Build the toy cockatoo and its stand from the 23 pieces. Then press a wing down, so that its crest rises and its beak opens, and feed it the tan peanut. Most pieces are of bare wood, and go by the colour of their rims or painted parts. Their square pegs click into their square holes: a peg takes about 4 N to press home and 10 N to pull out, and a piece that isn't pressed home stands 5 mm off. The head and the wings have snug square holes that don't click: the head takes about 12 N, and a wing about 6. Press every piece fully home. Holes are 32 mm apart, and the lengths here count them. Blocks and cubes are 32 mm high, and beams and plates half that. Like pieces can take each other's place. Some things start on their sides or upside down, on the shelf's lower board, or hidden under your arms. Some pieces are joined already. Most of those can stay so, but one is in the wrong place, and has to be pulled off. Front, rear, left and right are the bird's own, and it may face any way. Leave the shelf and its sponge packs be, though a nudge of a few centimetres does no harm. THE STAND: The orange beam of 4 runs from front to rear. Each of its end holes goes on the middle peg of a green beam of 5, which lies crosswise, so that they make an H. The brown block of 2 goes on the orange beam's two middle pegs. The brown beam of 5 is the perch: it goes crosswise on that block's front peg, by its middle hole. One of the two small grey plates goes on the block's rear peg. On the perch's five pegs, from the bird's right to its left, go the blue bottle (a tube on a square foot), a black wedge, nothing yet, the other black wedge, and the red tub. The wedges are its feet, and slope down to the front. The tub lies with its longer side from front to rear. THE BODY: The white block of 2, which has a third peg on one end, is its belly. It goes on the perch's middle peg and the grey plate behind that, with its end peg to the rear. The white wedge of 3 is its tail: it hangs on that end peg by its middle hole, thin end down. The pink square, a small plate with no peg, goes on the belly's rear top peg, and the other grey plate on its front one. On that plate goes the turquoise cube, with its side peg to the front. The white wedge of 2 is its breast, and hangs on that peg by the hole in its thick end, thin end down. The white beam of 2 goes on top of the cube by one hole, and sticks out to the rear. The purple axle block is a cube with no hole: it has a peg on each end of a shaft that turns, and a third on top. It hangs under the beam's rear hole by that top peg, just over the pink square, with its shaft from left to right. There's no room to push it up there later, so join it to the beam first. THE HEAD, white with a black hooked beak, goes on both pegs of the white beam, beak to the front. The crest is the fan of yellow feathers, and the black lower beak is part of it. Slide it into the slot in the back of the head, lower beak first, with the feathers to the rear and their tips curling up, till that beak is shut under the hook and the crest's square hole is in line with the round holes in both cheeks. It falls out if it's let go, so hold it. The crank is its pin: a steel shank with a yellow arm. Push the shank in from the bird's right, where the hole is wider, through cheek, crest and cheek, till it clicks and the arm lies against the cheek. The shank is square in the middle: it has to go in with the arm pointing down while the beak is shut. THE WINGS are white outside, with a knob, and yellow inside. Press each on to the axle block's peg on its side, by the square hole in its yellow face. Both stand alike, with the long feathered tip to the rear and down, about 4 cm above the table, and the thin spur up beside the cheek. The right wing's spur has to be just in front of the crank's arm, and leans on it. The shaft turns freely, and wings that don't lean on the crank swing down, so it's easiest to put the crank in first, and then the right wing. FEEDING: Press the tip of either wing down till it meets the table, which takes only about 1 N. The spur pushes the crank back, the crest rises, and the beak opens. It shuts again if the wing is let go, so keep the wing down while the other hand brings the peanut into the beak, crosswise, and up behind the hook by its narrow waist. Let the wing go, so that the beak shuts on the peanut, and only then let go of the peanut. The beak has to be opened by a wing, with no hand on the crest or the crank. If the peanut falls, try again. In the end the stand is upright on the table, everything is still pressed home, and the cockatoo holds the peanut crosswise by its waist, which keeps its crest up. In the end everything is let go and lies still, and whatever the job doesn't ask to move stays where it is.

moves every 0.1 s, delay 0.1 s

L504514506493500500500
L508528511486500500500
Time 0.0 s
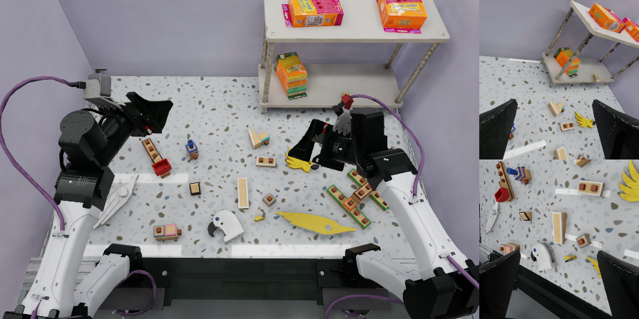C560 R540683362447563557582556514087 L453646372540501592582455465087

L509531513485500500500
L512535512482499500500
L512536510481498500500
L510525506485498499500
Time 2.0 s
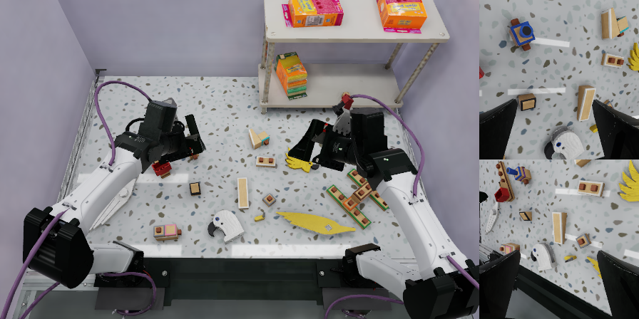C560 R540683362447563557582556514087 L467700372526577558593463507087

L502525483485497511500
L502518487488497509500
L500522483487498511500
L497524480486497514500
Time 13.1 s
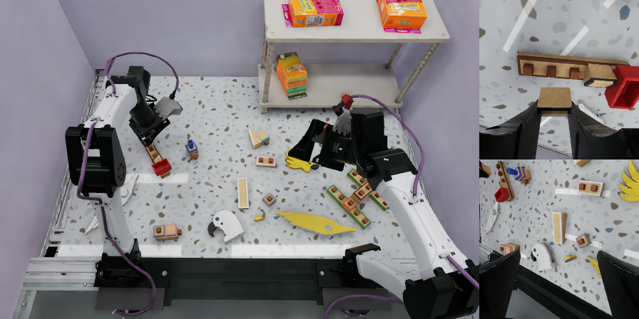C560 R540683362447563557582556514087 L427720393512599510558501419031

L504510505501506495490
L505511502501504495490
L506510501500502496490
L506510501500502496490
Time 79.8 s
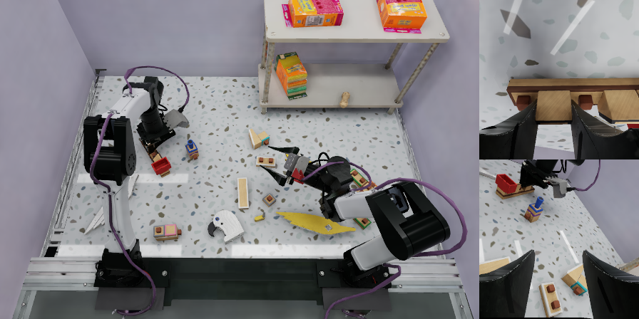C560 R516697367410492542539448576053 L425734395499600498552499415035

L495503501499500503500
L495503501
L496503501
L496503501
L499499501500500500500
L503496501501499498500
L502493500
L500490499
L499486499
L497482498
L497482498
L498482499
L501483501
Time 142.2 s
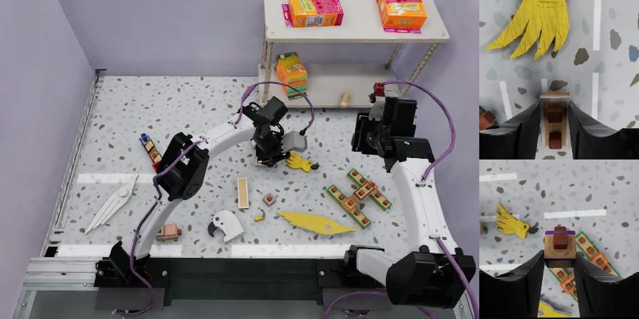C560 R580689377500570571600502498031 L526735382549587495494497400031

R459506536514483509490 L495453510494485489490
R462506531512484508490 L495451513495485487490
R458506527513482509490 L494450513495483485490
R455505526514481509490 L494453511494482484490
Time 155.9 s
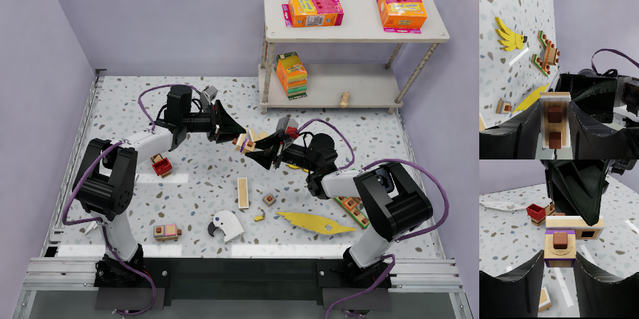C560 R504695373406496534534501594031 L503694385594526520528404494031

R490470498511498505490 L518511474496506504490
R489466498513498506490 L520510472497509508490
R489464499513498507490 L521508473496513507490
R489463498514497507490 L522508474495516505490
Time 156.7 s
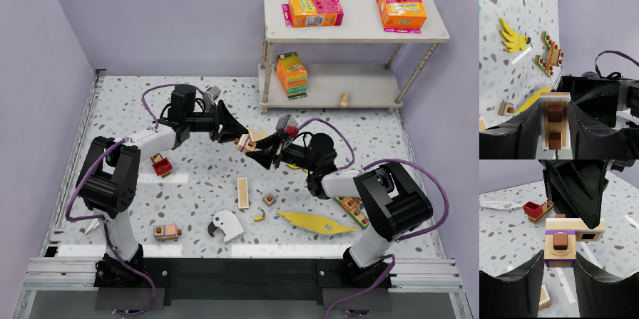C560 R505696374407498536536504593031 L504696386594528521530405494031

R491470496512496506490 L511503476497508502490
R493476496510497504490 L507500482498506501490
R495481497508497504490 L504497486499505501490
R496485497507497503490 L502495490499504501490
R497488497506498502490 L500494492500503501490
R498490497505498502490 L498493494501502500490
R499492497504498501490 L497491496
R500495497503498501490 L495490498502501500490
R501497497502498501490 L493489500
R501499497501499500490 L492488502503500500490
R502500497 L491488502
R502500497 L492488502
R502500497 L493488501
R502500497 L494488500
R502500497 L494488500
R501500497 L494488500
R501500497 L494488500
R501500497 L494488501
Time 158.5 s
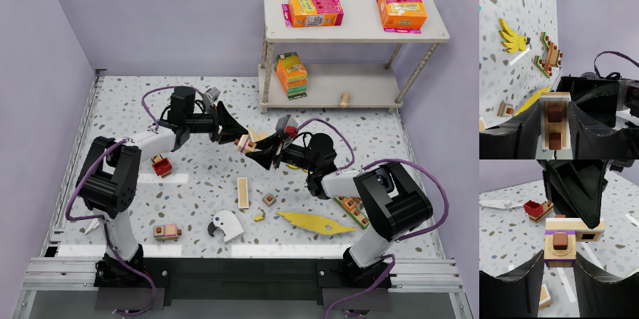C560 R505697374407498536536504593031 L504696386594527521529404495031

R501500498 L494488501503500500490
R502499498 L494487502503500500490
L495488502504500499490
R502500500 L495488503504500499490
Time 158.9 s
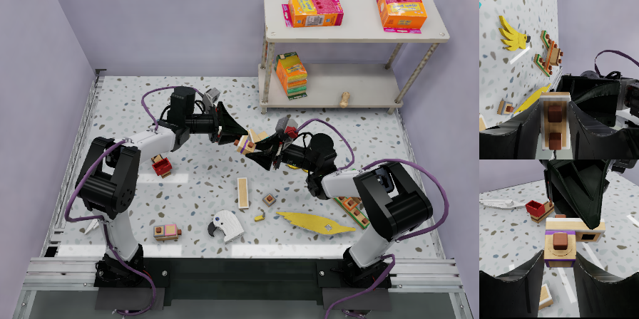C560 R505696373406498535535504594031 L504696385594528520529405495031

L495488503504500499490
L495488503504500499490
L495488503504500499490
L495488503504500499490
L495488503504500499490
L495489503503499499490
L495490504503499499490
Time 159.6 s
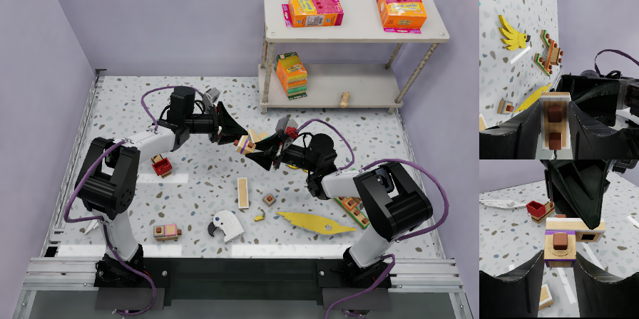C560 R505696373406497534534503594031 L504696385594528520530405494031

L496491504
R501503500 L497492504
R501503500 L497492504
R501503500 L497493505
R501503500498500499518 L496493505
R501503500498500499518 L497493504
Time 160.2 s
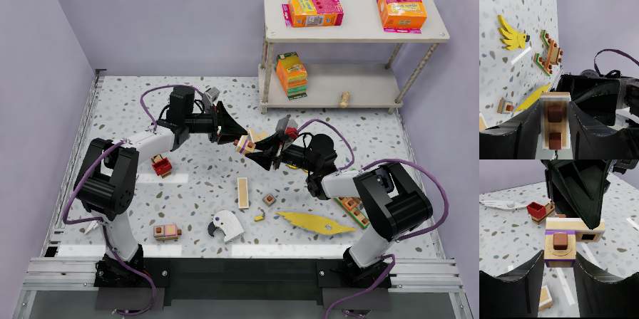C560 R504696372406496534534502594031 L503695384594528520530405494031

R501503500498500499517 L497492505
R501502501 L499492502
L504493499
L505493498
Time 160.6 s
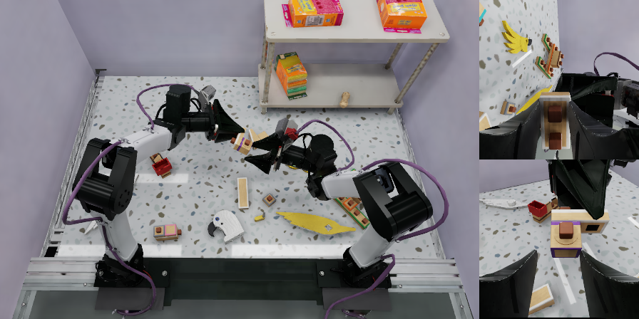C560 R504696372406497533533503594047 L501695386593528523530405493031

L505494498
R510500499 L505493498
R519501496 L505493498
R518500495 L505494498
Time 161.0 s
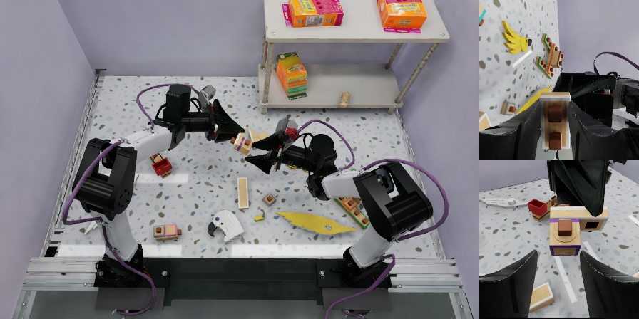C560 R506697372406498534534504594047 L501695386593528523530405493031

R517498493 L505493498
R513497492 L505493498
R514498492 L505494498
R513497493 L505494498
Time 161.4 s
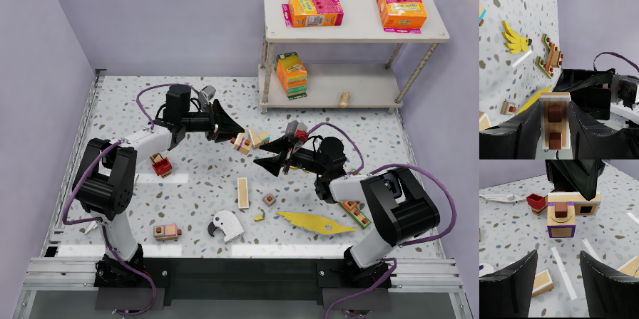C560 R512698370406499535535505594047 L501695386593528523530405493031

R510496495 L505494498
R508495495 L505493498
R507495495 L505493498
R508495495 L504494498
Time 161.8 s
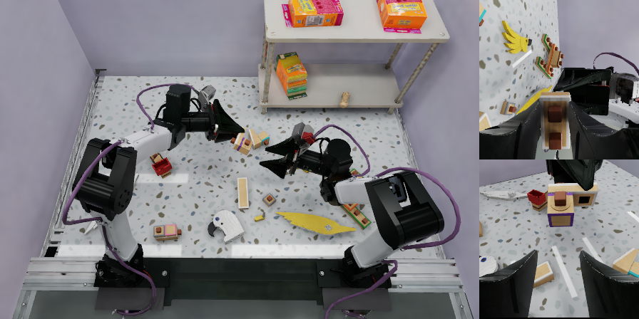C560 R516698369406499535535505594047 L501695386593528523530405493031

R507495495 L504494499
R504495497 L504494499
R502495498 L504495498
R500495499 L504495498
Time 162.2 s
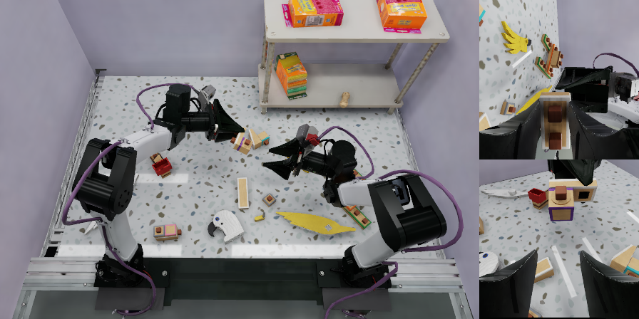C560 R518698368406499535535504594047 L501695386593528523530405493031

R499496499 L504495498
R500496499 L504495498
R499496500 L504495498
R499496500 L504495498
R499496500 L504495498
R499496500 L503495499
R499496500 L502496499
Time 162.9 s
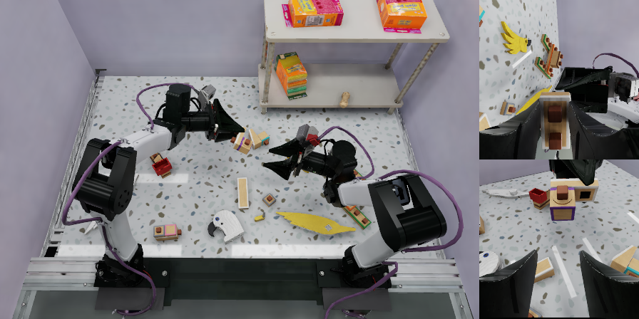C560 R518698368406499534534504594047 L501694386593527523530405493031

R500496500 L502497499
R500497500 L502498499
L502499499
L502499499
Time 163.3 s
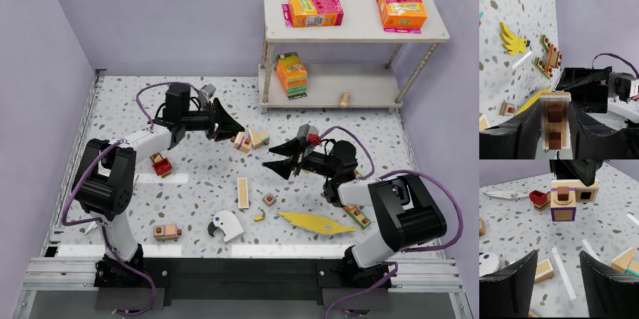C560 R518697368406498534534504594047 L501694387594527523529405492031

L502499499
L502499499
L502499499
L502499499
L502499499
L502499499
hold
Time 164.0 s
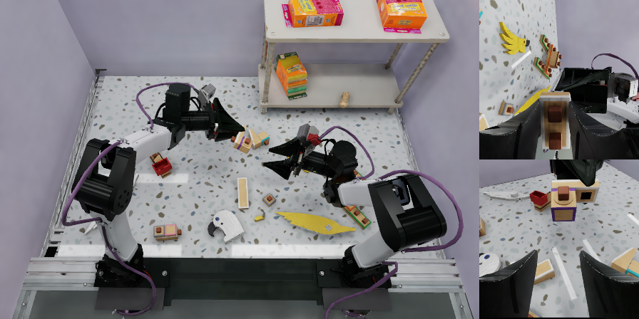C560 R518697368406498534534504594047 L501694386594527523529405493031

hold
hold
hold
hold
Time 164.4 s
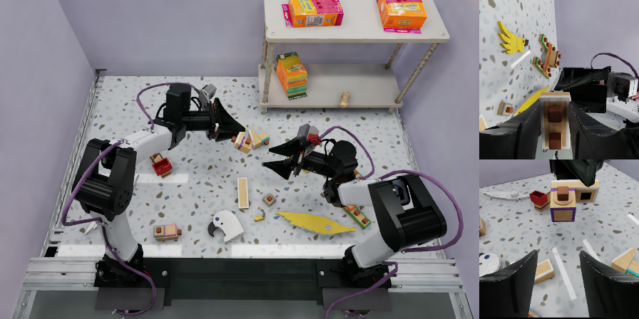C560 R518697368406498534534504594047 L502693386594527522529405493031

hold
R498498503493501500511 L493507512503495505490
R496495507485503500511 L487513524506491511490
R495498510478504500509 L480519535508486516490
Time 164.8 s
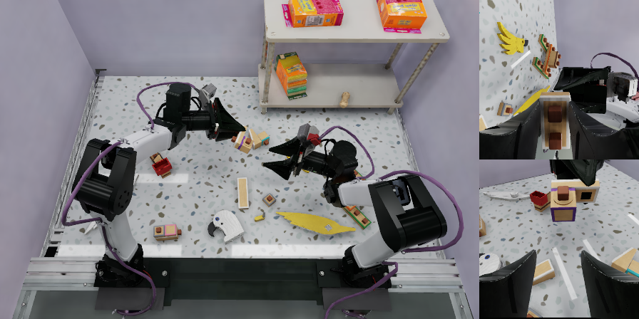C560 R518697368406498534534506594053 L502693387594527523529405491031

R493502514473505499500 L473528541508483521490
R494512515469507498500 L465537541506482524490
R494519513466508497500 L459543540504481527490
R493522509465508497500 L455546538503482528490
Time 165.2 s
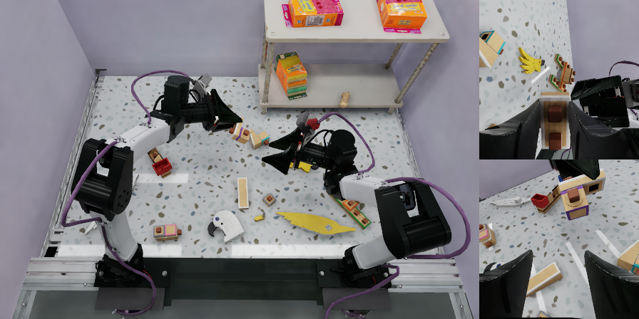C560 R517695372407505537537524590058 L498693395587535536542411484031

R492522508466508497500 L454548535502483530490
R492521507466508497500 L451550531501485531490
R493522506467509496500 L448552528500486532490
R494524505466509496500 L444552523498487533490
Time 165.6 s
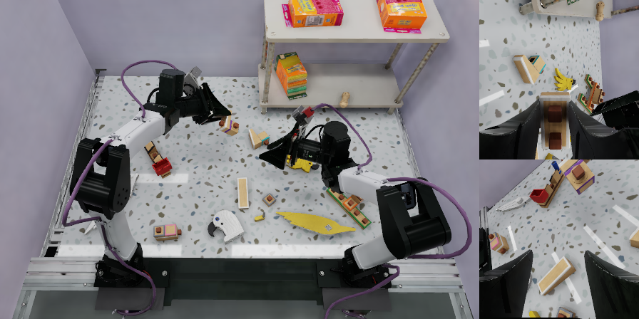C560 R516698374410516540543547577058 L489697405572547550562423484031

R494526503466509495500 L441551520497488533490
R494527502466509494500 L439548516496489534490
R494526500467509494500 L438546513495490534490
R495525498467510493500 L436545509494491535490
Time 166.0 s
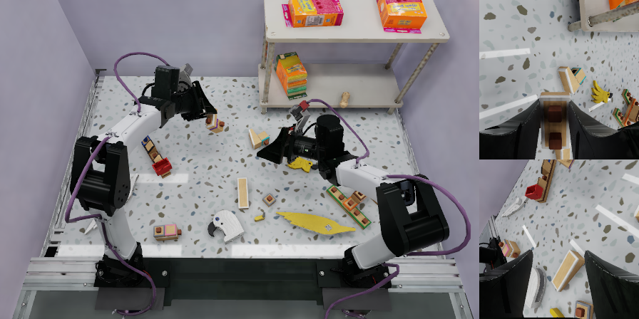C560 R515702376414530541550565558058 L477703411554561558580441488031

R496525497468510493500 L435543506493492535490
R497525496468511492500 L433542502491493535490
R498525494468511492500 L432539499490494535490
R499525492468511491500 L436537495489495533490
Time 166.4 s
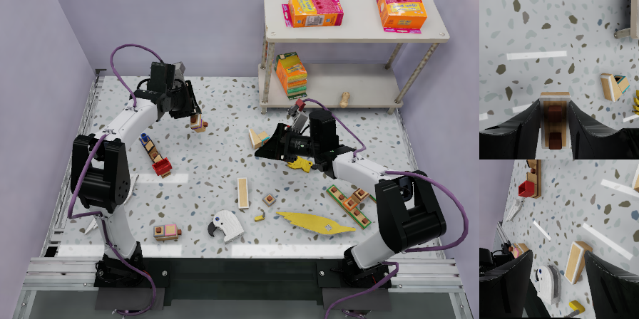C560 R514706376419544539557575534058 L464707414533572561593463493031

R500524491469511490500 L440536492489496531490
R500523489469511490500 L447536490488497527490
R501522488469511489500 L452537490488497524490
R502522486470512488500 L460548492489497520490
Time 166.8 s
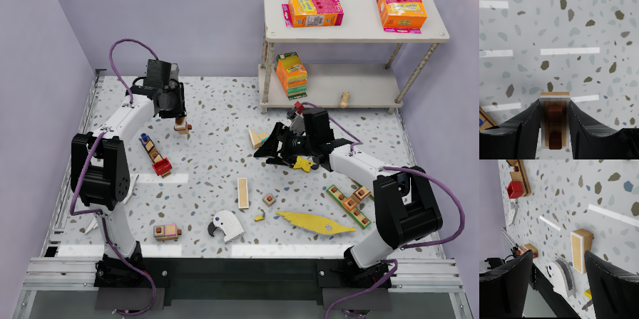C560 R515710375426558533564577508058 L453711414516579560599484495031

R503522485470512487500 L466559492490497517490
R503519486477509489500 L473555492491498513490
R504518485477509489500 L477551491492498510490
R505518483476509488500 L479543491493497508490
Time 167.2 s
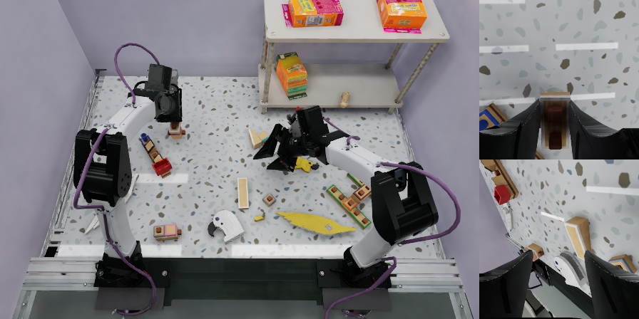C560 R516713373434570526569571484058 L449718414508582557600493496031

R506517482474511486500 L480537493494497507490
R507517480473512485500 L481536493494497507490
R509517477472512484500 L481536492493497507490
R511517475472513483500 L481538490492497507490
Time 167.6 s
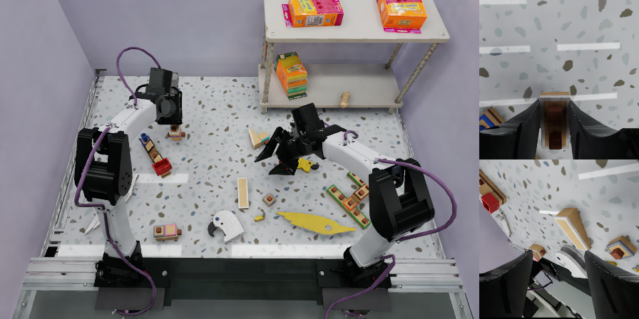C560 R517716370443580518572559464058 L448721415508581558600494495031

R512516473472513481500 L481537489492497507490
R514515471473513480500 L481535488492497507490
R515514470473512479500 L481533488492497507490
R517514469473512478500 L481531489492497507490
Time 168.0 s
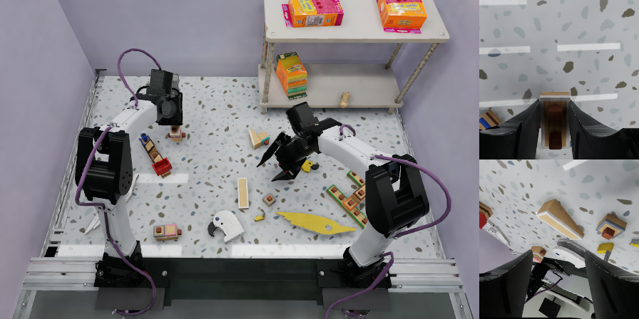C560 R520718366455589506573541444058 L448722415508581558600494495031

R518515470475511479500 L481531489492497507490
R517516470477510479500 L481531488492497507490
R516519472480508481500 L481531488492497507490
R513520475483507483500 L481531488492497507490
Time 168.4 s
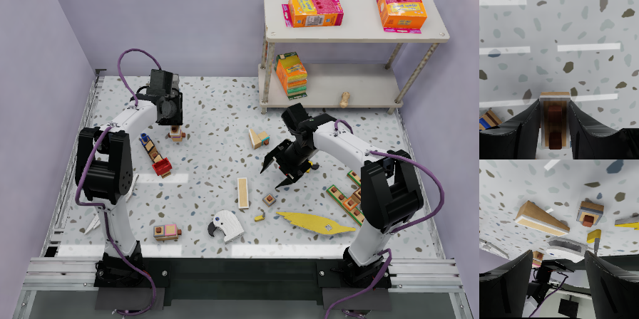C560 R523720361467594494570520431058 L448722415508581558600494495031

R511517480487504486500 L481531488492497507490
R508517483489503489500 L481531488492497507490
R507518484491501491500 L483529489492497506490
R506519484492500492500 L488520492494498505490
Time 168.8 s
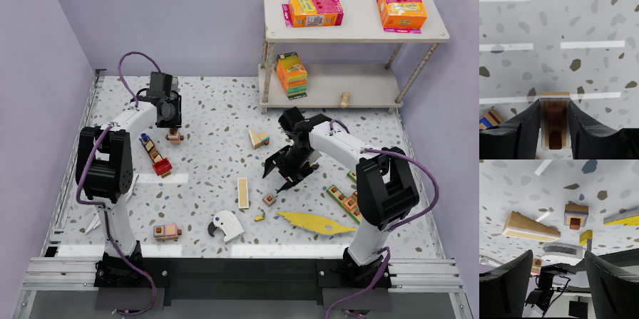C560 R525723358474596488567509426058 L446727414505583555600497496031

R506520484492499492500 L495508496497499503490
R505521484493499493500 L497504496498499502490
R504521486493499493500 L496504496498499502490
R505520486494499494500 L496504496498499502490
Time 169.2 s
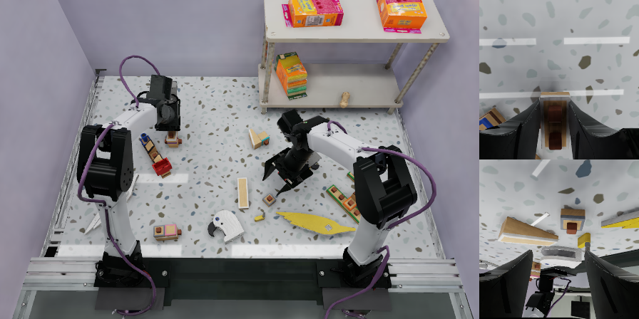C560 R525726357475596487566507425058 L444729413503584554600498497031

R504518487494498494500 L497504496498499502490
R505516487494498494500 L497504496498499502490
R505514487494498494500 L497504496498499502490
R505513487494498494500 L497504496498499502490
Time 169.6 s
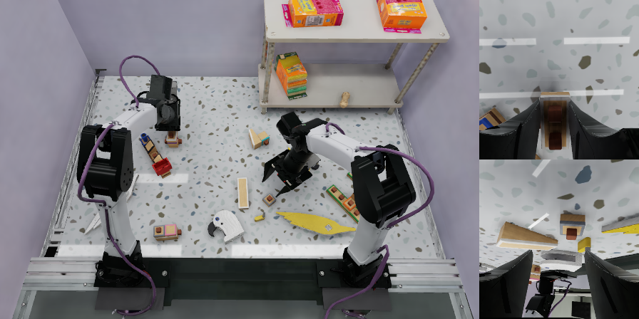C560 R524728357475596487566507425058 L444729413503584554600498497031

R505512486494498494500 L497504496498499502490
R506512486494498494500 L497504496498499502490
R506512486494498494500 L497504496
R506512486493498494500 L497504496
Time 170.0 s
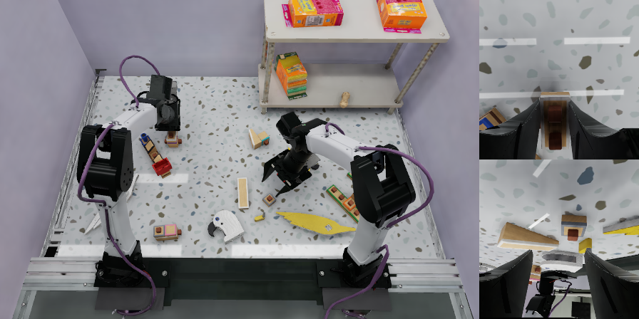C560 R524728358475596487566507425058 L444729413503584554600499498031

R506512486494498494500 L498504496
R506512486494498494500 L498504496
R506511486494498494500 L499504496
R506511486494498494500 L499504496
R506511486494498494500 L499504496
R506511486494498494500 L499504496
R506511486493498494500 L499504496
R506511486494498494500 L499504496
R505510486494499494500 L500504496
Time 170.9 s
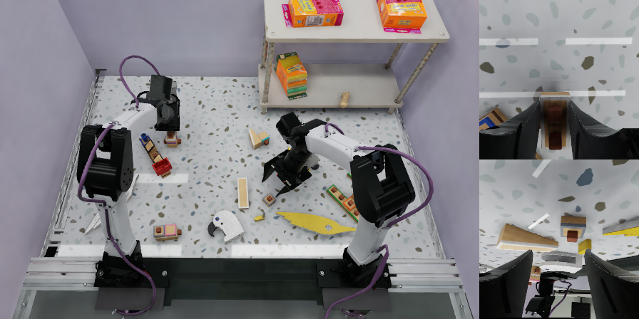C560 R524729357476596487566506425058 L444729413502584554600499498031

R506508487494499495500 L500504496
R505507488495499495500 L500503497
R505507489495499495500 L500504497
R506507489495499495500 L500503497
R505506489495499495500 L500503496
R505506489495499495500 L500503497
R505506489495499495500 L500504496
R505506489495499496500 L500503496
R505506489495499496500 L500503497
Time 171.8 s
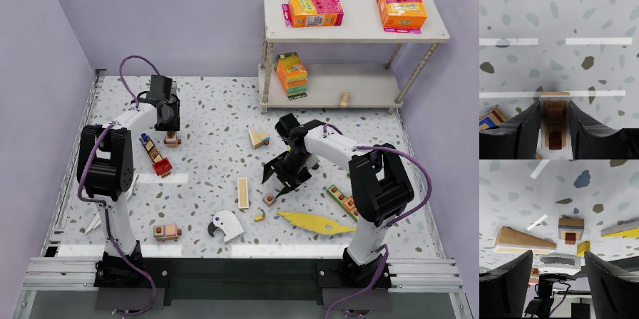C560 R524730357477596486566505425058 L444729413502584554600499498031

R505506489495499496500 L500503496
R505505490495499496500 L500503497
R505505490495499496500 L500503497
R503512488495499497500 L500503497
R501516487495499497500 L500503497
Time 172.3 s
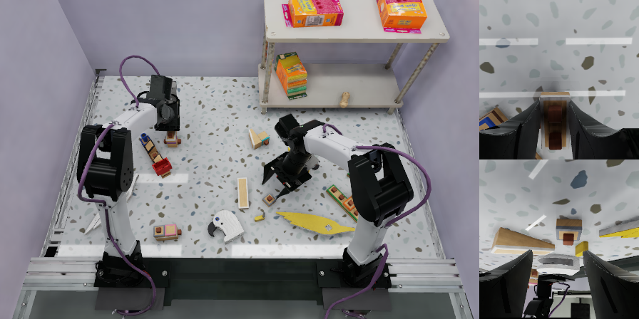C560 R525730356478596485567504425058 L444729413502584554600499498031

R500517488495499497500 L500503497
R499517491497499498500 L500503497
R499514495 L499503497
R499514495 L500503497
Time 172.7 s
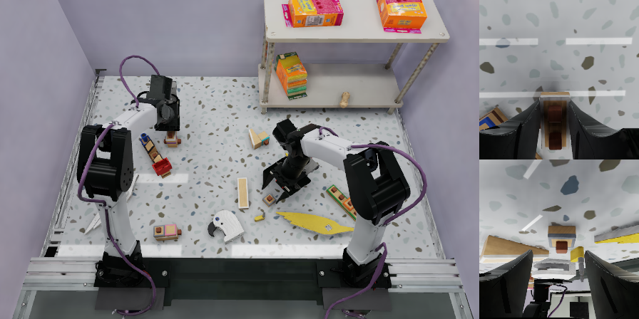C560 R525734354479596482567501426058 L444729413502584554600499498031

R499512496 L500503497
R499513496 L500503497
R499513496 L499503497
R499513495 L500503497
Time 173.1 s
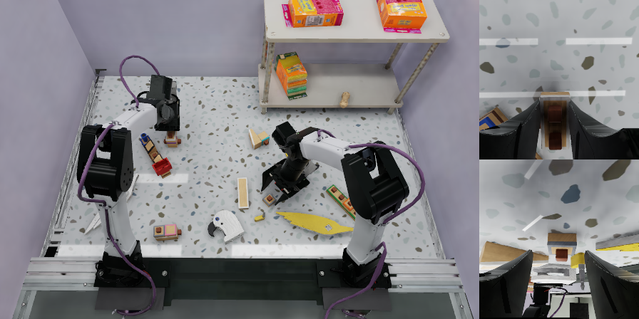C560 R524736354479596483567501426058 L444729413502584554600499498031

R500511495 L499503497
R500508496 L500503497
R501506496 L500503497
R501505496 L500503497
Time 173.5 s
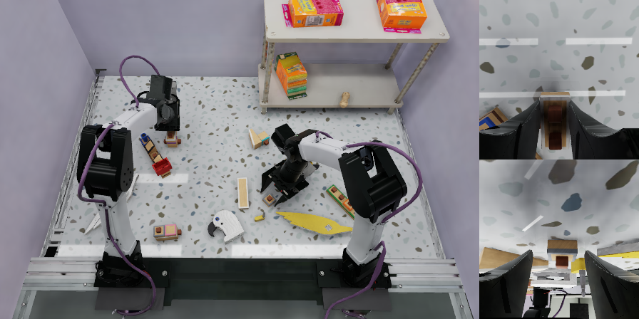C560 R524738353479596483567502426058 L444729413502584554600499498031

R501504496 L499503497
R501504495497500498500 L499503497
R501504495497500498500 L500503497
R501504495497500498500 L500503497
R501504495 L500503497
R501503495 L500503497
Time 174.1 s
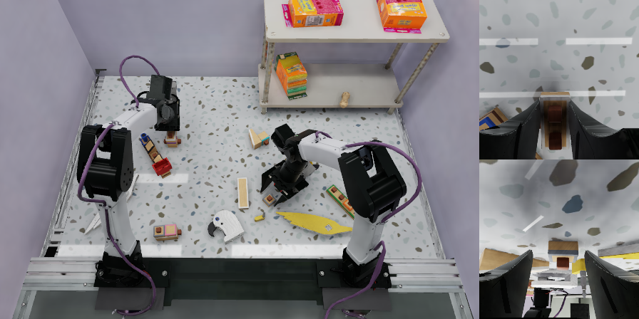C560 R524739354479596483567501426058 L444729413502584554600499498031

R501503496 L500503497
R502502496 L500503497
R502502496 L500503497
R502502496 L500503497
R502501496 L500503497
R502502496 L499503497
R502502496 L500503497
R502502496 L500503497
R502501496 L500503497
R502501496 L499503497
R502501497 L500503497
R501501497 L500503497
R501501497 L500503497
R501501497 L500503497
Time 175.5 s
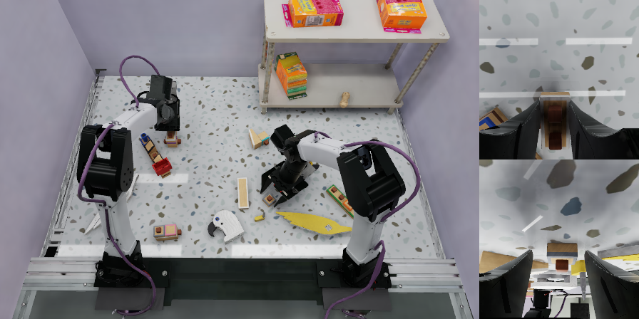C560 R524739353480596482567500426058 L444729413502584554600499498031

R501500497 L500503497
R501500497 L500503497
R501500497 L499503497
R502500497 L500503497
R502500497 L500503497
R502500498 L500503497
R501500498 L500503497
R501500498 L499503497
R501500498 L500503497
R501500498 L500503497
R501500498 L500503497
R501500498 L500503497
R501500498499500500460 L500503497
R501500499499500500460 L500503497
R501500499500500500460 L500503497
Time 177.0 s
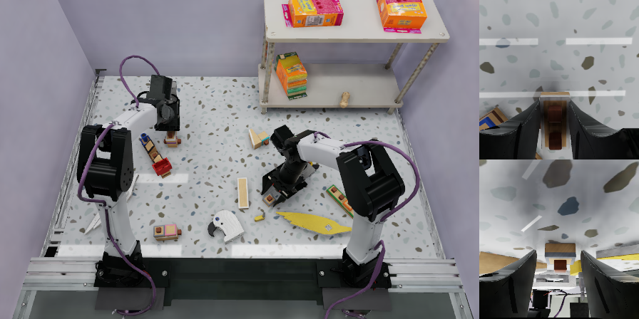C560 R524739353480596481567500426040 L444729413501584554600499498031

R501500499500500500470 L500503497
R501500499500500500470 L499503497
R501500499500500500470 L500503497
L500503497
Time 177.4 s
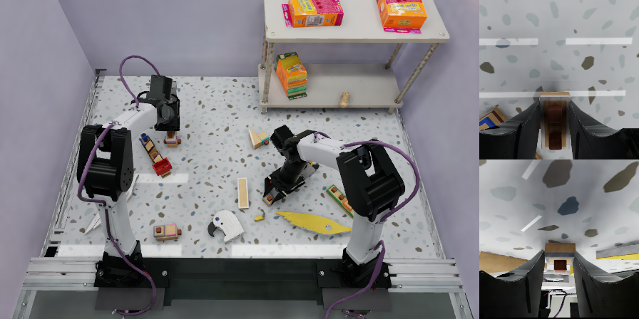C560 R524739353480596481567499426030 L444729413501584554600499498031

L500503497
L500503497
L500503497
L500503497
L500503497
L500503497
L500503497
L499503497498500500540
L500503497498500500540
L500503497498500500538
L503495503
L505486510506501497500
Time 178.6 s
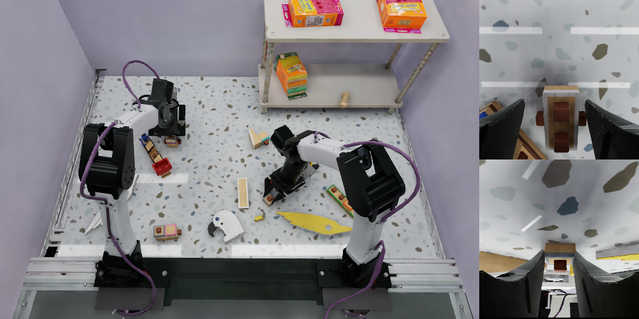C560 R524739353480596481567500426030 L442734409498588547600503499070

L507483513508502497500
L507483514508502496500
R500489500 L507481516509502496500
R500478500 L508478518510501496500
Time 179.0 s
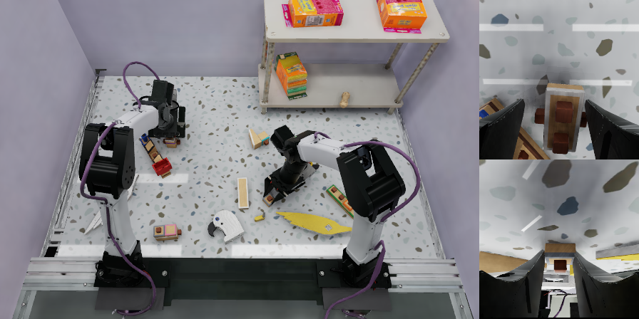C560 R524739353480596481567500426030 L442735408497589546600503499070

R512464507 L506462516510501495500
R521450519503500500490 L504447514510501495500
R530451530506501501490 L500437511511501495500
R538460532506501501490 L498425511513500495500
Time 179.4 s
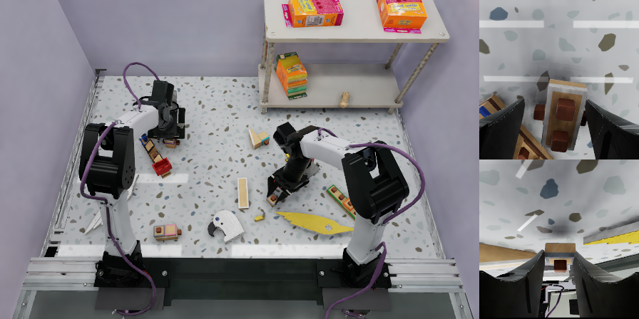C560 R527733352482596478567496426030 L441735407497590543600504499070

R530476520504499500490 L499428516516500495500
R529483516502497499490 L500425516517500495500
R530483518503496500490 L498427512516501495500
R536480522504497500490 L494426506515500495500
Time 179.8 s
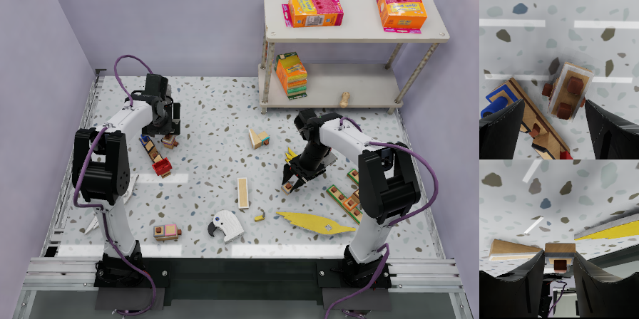C560 R538727357482596480564496424030 L439726405496590544600504500070

R544481525505498500490 L490421503515500495500
R533485518504498500490 L495428507516500495500
R532485514504496500490 L496429505516501495500
R533485512503496500490 L497432500516501495500
